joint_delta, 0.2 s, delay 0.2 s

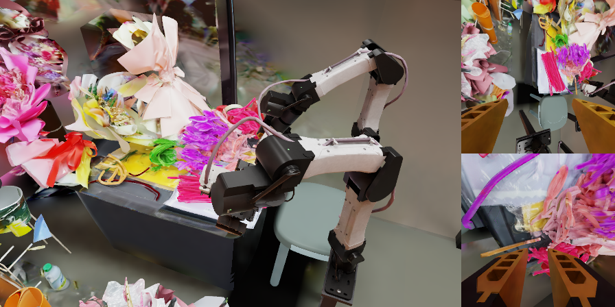R joints 28 89 60 -37 17 -65, 335 -102 109, 47 -6 -88, 88 1 47, 27. L joints 43 92 109 -94 40 30, 288 351 320, 56 -35 -75, 1 -90 43, 94. Camera 99 824 931, 27 -68 -68, -93 -36 -1

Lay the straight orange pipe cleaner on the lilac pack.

R519484494437527736499
